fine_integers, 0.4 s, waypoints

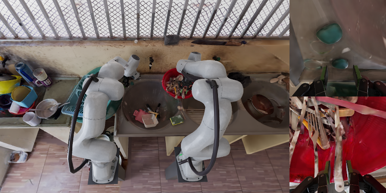R 507 -319 110, -35 9 -93, -28 -96 1, 36. L 644 196 28, -7 34 -94, -98 -17 2, 56. Camera -194 43 1217, 51 -2 -86, -2 -100 2
50700,-31930,11001,-30143,4250,5711,3625,64382,19617,2798,-22163,18671,4104,5552

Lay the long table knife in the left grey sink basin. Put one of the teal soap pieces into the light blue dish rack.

49998,-31653,9384,-30184,4123,5363,3620,64131,20102,1341,-22259,18657,3816,5521
